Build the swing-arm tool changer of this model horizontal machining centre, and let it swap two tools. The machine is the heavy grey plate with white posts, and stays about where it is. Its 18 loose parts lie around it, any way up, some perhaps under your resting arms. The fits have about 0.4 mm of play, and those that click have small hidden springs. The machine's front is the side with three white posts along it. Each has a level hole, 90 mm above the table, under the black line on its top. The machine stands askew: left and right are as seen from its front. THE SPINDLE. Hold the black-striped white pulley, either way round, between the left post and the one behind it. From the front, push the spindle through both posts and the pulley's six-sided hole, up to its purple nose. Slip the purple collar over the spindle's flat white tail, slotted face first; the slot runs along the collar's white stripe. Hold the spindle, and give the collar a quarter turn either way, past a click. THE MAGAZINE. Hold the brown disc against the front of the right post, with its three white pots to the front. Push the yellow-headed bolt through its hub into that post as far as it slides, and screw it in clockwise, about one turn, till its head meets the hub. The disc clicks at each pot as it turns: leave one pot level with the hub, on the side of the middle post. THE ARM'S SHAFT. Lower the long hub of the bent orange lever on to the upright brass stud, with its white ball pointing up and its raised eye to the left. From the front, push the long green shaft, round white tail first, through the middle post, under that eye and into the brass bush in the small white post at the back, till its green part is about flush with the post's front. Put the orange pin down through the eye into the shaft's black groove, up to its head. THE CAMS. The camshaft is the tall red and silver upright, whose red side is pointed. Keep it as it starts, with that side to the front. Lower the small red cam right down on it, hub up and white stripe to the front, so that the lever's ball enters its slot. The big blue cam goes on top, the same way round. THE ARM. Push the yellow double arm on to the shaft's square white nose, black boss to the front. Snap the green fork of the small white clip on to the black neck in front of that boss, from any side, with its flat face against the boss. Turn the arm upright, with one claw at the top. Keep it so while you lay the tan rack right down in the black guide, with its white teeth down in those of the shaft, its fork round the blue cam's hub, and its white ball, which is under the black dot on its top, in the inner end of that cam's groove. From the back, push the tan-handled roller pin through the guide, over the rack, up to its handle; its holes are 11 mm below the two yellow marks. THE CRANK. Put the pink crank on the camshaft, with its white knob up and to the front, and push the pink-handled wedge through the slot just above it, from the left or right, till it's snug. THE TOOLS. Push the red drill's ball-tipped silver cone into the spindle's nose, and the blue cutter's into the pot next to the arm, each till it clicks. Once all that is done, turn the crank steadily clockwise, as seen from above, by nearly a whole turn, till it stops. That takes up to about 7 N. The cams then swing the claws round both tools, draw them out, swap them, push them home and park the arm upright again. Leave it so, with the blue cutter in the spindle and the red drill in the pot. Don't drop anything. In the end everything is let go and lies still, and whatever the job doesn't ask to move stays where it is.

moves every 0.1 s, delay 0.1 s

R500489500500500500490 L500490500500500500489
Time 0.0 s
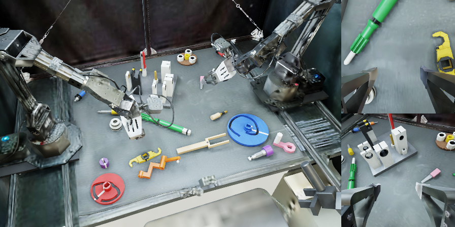C548 R531681463434567536439482423059 L469698413522594527474479594059

R500477500500500500490 L500480500500500500489
R503462499502500496493 L502461500500500499494
R506452498504500492500 L505446501
R512451496504497487500 L501439503499498498500
R516454494502495484500 L497438504497498497500
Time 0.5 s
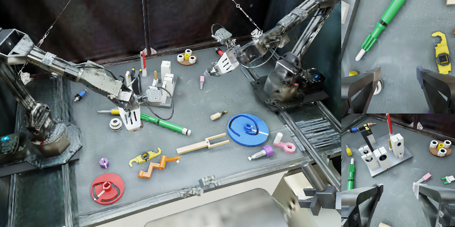C548 R536667464443573539441496420051 L468681413520594527474479594051

R518458492499492483500 L491439507496497497500
R518460492498490482500 L487441511495496496500
R517462493496487484500 L482442514494496495500
R515464495495486486500 L479444516493496495500
R512468496494486490500 L479449516493497494500
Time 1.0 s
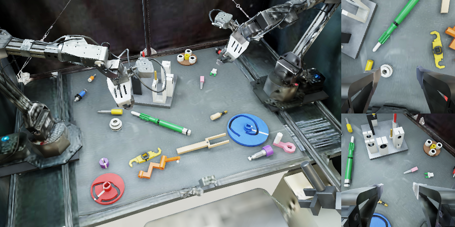C548 R544653461457586529457509410051 L461660417523595521471486595051

R510472496494486492500 L480454515494497494500
R507476496495488494500 L484461512495498494500
R506477496495488496500 L484462511495499494500
R506477496495486497500 L483462510496500493500
R505478497495487498500 L483464510497500494500
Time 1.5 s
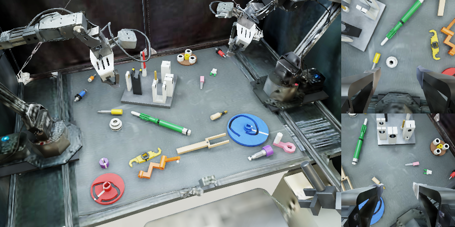C548 R549644460463592514482508402051 L451643423530594514469495595051

R505476497494485498500 L484465510497501494500
R507474496494482498500 L485465510498502494500
R508472496494480499500 L488471509498501494500
R508472496494479501500 L491477506499501495500
R505477496495483502500 L496484504499501496500
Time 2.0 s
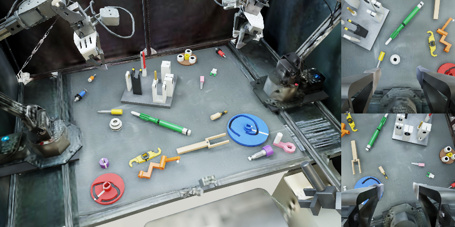C548 R554636459466594499510503401051 L446632426535593511471499596051

R502482497496489502500 L498489503
R500486497496492502500 L500492502
R500488497497494502500 L500493502
R499489498497494502500 L500493502
R499489497498494502500 L500493503
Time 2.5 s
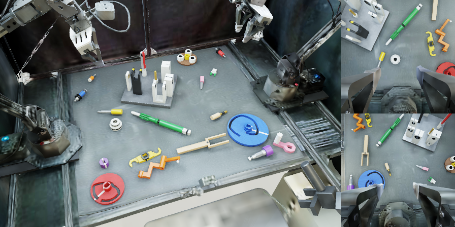C548 R556632458466594491524499403051 L445630427537592511472500596051

R498490498498495503500 L500494502
R498491498498497503500 L501495502
R497492498498498503500 L501496502
R497492498498498502500 L501496502
R497493498 L501497502
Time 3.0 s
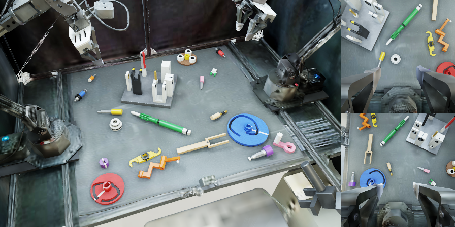C548 R557630458466593488529498404051 L444629427537592511472500596051

R496494499 L501497502
R496495499 L501497502
R496495499 L501497501
R496495499 L501497502
R496495499 L502497501
R496495499 L501497501
R496495499 L502497501
R496495499 L502497501
R496495499 L502497501
R496495499 L501497501
R496495499 L501497501
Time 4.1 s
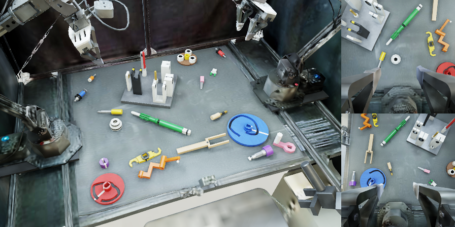C548 R557630458466593488530498405051 L444629427537592511472500596051

R496495498 L501498501
R496496499
R497497499
R498498499
R498498499
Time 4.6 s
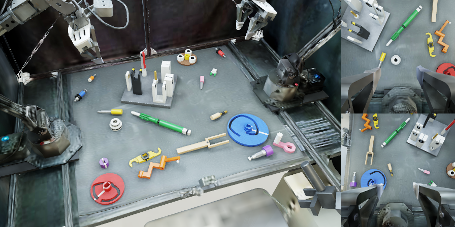C548 R556629458465593487530498405051 L444628427538592511471501596051

R498498499
R498498499
R498499499
R498499499
R498499499
R498499499
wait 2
R497503497502497500500
R495506494503493500500
R493512488505486500500
R492517484507481500500
R492522481509478499500
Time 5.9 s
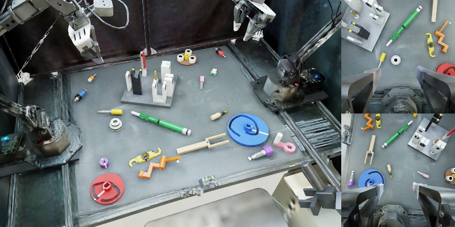C548 R553632454465593487545505411051 L444628427538592511471501596051

R493524481509478499500
R494524480509478499500
R496524481509478499500
R497524480509478499500
R498524480509478499500
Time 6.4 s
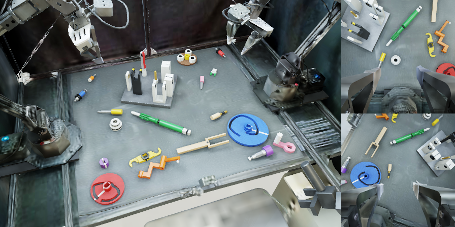C548 R550639447468594488569514429051 L444628427538592511471501596051

R499524480508478499500
R501524480508478499500
R502523480508478500500
R503523480508478500500
R504522480509478501500
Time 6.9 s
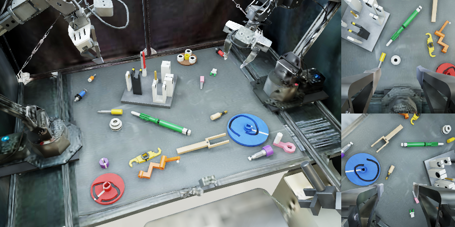C548 R549648439471595489588522458051 L444628427538592511471501596051

R505522480509478501500
R506522480508478501500
R507523480508478500500
R508522481508478500500
R509522481508477501500
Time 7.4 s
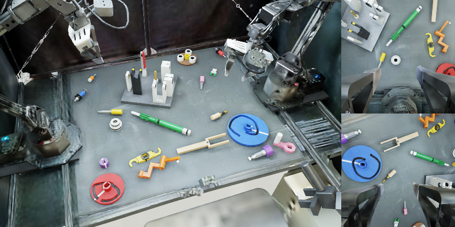C548 R550656430473596492596526492051 L444628427538592511471501596051

R510521481508477501500
R511521481508478501500
R512521482508478501500
R513521483508478501500
R514521483507477501500
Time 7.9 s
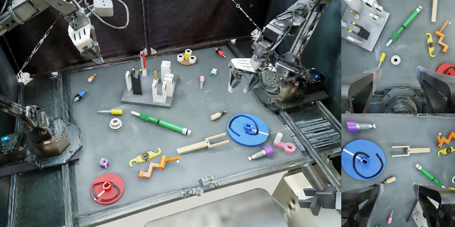C548 R553664422473596493592528527051 L444628427538592511471501596051

R515521483507477501500
R515520484507478501500
R516520485507478502500
R517520486507478502500
R517520486508477502500
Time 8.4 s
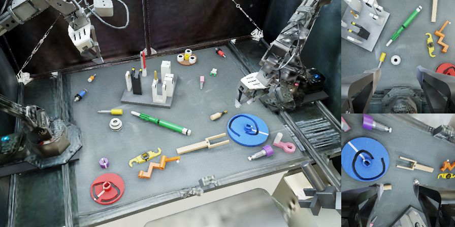C548 R559673413473596493575526561051 L444628427538592511471501596051

R518520487508477502500
R519520487507477502500
R520519488507477502500
R520519488507477502500
R520519490507477502500
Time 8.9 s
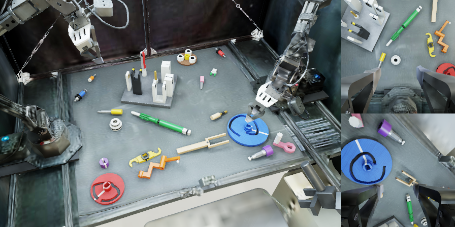C548 R565680407472596493549520585051 L444628427538592511471501596051

R521520491507477501500
R521519492507478502500
R522518492507478502500
R523519492507477502500
R523519493507476502500
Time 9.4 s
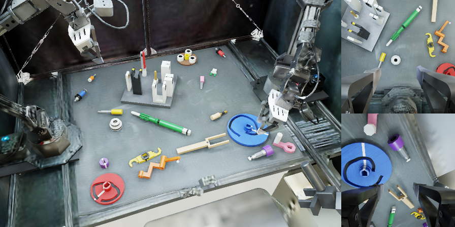C548 R572687402471596492520514597051 L444628427538592511471501596051

R524519495507477502500
R523518496507477503500
R524518497507477503500
R523518498507477502500
R516513501505485501500
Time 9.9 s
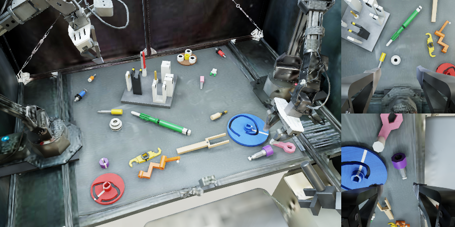C548 R581694398471595491486505599051 L444628427538592511471501596051

R514512502504488501500
R513513503504488502500
R514514503504487502500
R510510504503491501500
R507509504502495501500
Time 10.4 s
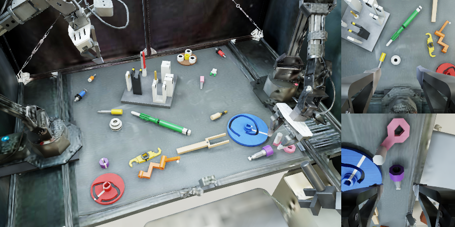C548 R586698397471595489470502596051 L444628427538592511471501596051

R504510505502497501500
R504511505502497500500
R504509506502498500500
R503508506
R503509506
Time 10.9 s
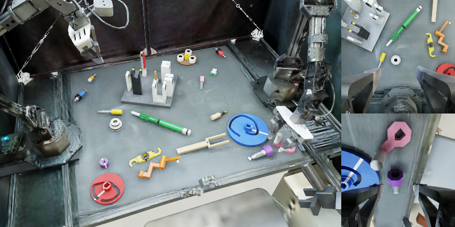C548 R586701396471595489468501595051 L444628427538592511471501596051

R503508506
R503507506
R503505506
R503503506
R503502506
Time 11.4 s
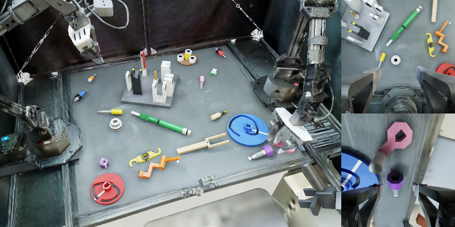C548 R586703396471595490468501595051 L444628427538592511471501596051

R503502506
R503502506
R503502506
R502501504
R501500503
R501500502
hold
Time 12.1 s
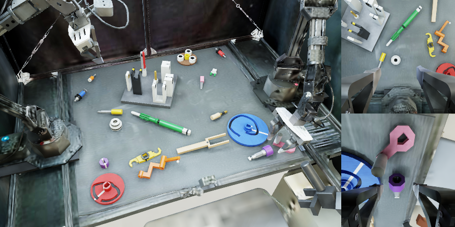C548 R587703397471595490467500594051 L444628427538592511471501596051

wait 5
R498503500
R497506500
R496510500
R494513501
R494513502
R493512502
R493510502
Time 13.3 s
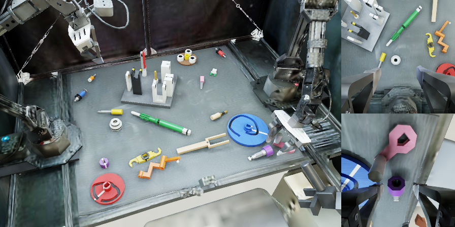C548 R586708397471595489466500594051 L444628427538592511471501596051

R494510502
R495507502
R495506502
R495507502
R495507503502502500500
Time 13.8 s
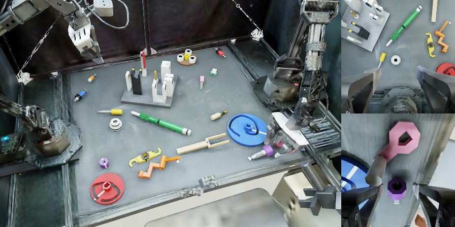C548 R585710397471595489466500594051 L444628427538592511471501596051

R496506503
R496503502
R496502502
R496501501
R496501501
R496501501
R496501501
R496501501
R496501501
R496501501
R496501501
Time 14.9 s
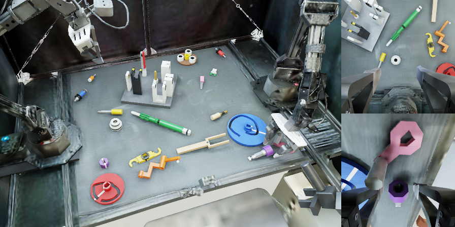C548 R585711398471595491467499594051 L444628427538592511471501596051

R497501500
hold
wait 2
R500501499
R500501499
R500502499
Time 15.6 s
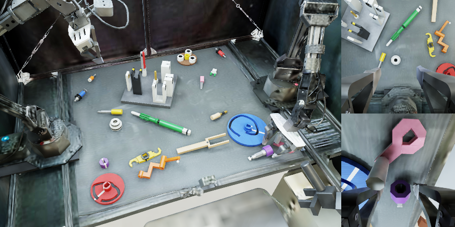C548 R584712398471595492467498595051 L444628427538592511471501596051

R500502499
R500503500
R500503500
R500503500
R500504500
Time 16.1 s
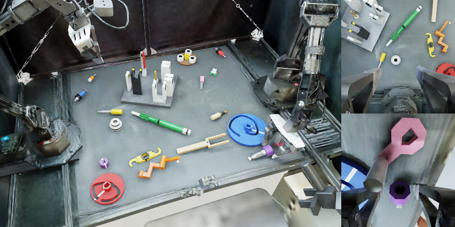C548 R584713397471595491467498594051 L444628427538592511472501596051

R500504501
R501504501
R501503501
R501504502
R501504502
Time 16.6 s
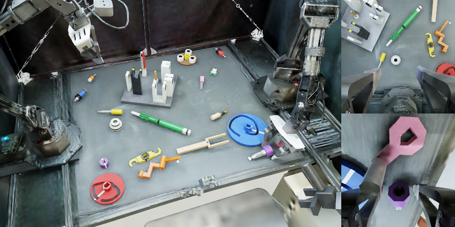C548 R584714397470595491467499595051 L444628427538592511472501596051

R501504501
R501504502
R500500500
hold
R500500501
hold
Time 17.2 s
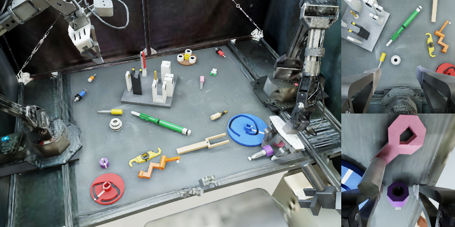C548 R584714397470595491468499595051 L444628427538592511472501596051

hold
R500499500
R500498501
R500496501
R500495500
R499493498
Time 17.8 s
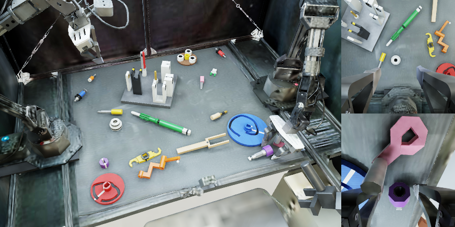C548 R584713398471595493468497595051 L444628427538592511472501596051

R500493497
R499492497
R500493496
R500494496
R500495496
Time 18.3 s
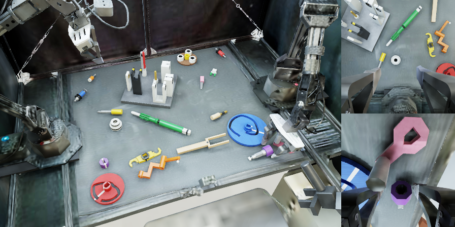C548 R584712398471595493468497595051 L444628427538592511472501596051

R500496495
R500496495
R500496495
R500496496
R500496496
R500496496
R500496496
R500496496
R500497496
R500498498
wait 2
R500500499499499500460
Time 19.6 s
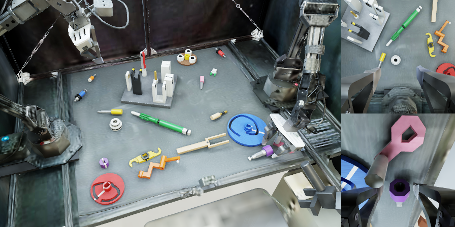C548 R584711397471595492468498595051 L444628427538592511472501596051

R500500499499499500460
R500500500500500500463
R500500501500500500468
R500500501500500500468
R500500500500500500468
